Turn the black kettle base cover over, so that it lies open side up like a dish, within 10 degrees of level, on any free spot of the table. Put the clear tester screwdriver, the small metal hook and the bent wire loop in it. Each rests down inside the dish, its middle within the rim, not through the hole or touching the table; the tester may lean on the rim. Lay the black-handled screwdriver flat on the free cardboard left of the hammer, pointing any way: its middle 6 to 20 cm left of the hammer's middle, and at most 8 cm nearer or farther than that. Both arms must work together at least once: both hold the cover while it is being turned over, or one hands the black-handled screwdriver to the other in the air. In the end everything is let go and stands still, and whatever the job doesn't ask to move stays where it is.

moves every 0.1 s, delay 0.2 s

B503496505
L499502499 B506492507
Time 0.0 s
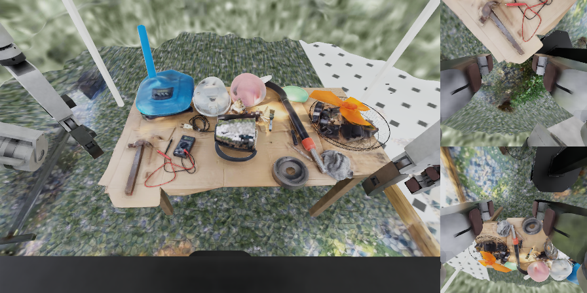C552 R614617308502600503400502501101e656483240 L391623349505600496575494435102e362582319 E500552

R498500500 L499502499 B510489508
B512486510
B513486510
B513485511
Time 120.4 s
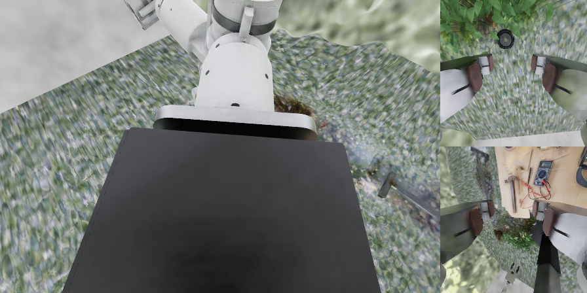C562 R620606144538589526427546450101e506475089 L483748435500600500413500452101e462561414 E595562

hold
hold
hold
hold
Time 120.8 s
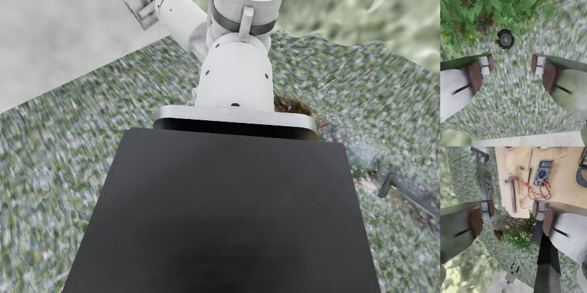C562 R620606144538589526427546450101e506475089 L483748435501600500413501451102e461561414 E595562

hold
hold
hold
hold
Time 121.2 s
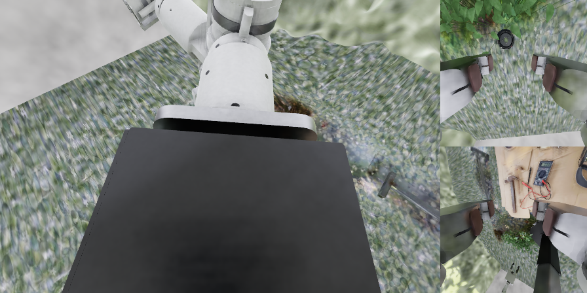C562 R620606144538589526427546450101e506475089 L483748435501600500413501451102e461561414 E595562

hold
hold
hold
hold
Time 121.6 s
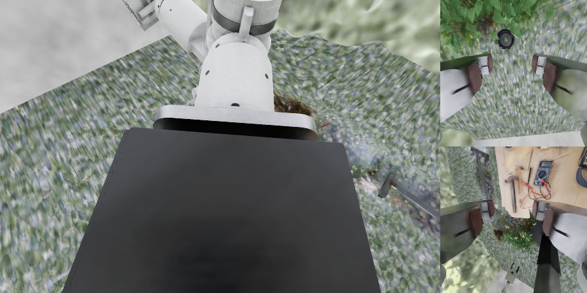C562 R620606144538589526427546450101e506475089 L483748435501600500413501451102e461562414 E595562

hold
hold
hold
hold
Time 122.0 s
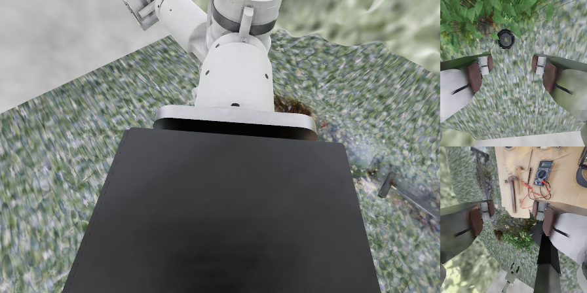C562 R620606144538589526427546450101e506475089 L483748435501600500413501451101e461562414 E595562

hold
hold
hold
hold
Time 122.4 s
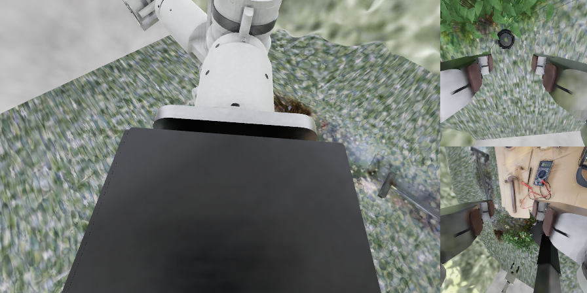C562 R620606144538589526427546450101e506475089 L483748435501600500413501451101e461562414 E595562

hold
hold
hold
hold
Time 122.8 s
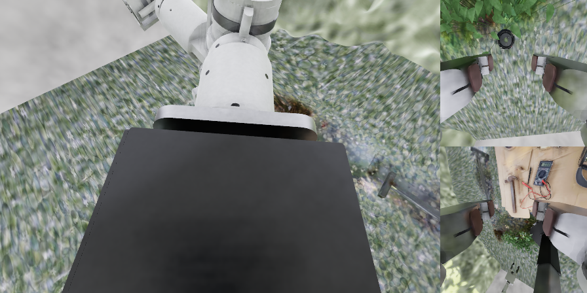C562 R620606144538589526427546450101e506475089 L483748435501600500413501451100e461562414 E595562

hold
hold
hold
hold
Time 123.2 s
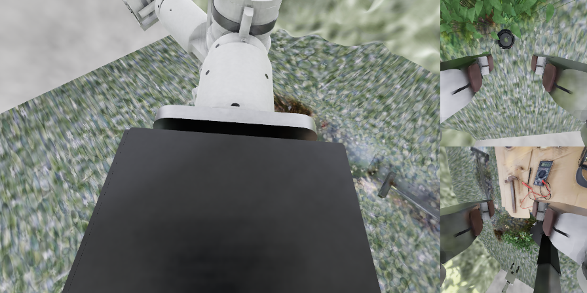C562 R620606144538589526427546450101e506475089 L483748435501600500413501451101e461562414 E595562

hold
hold
hold
hold
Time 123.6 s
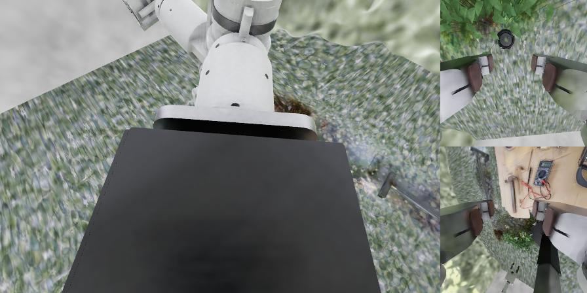C562 R620606144538589526427546450101e506475089 L483748435501600500413501451100e461562414 E595562

hold
hold
hold
hold
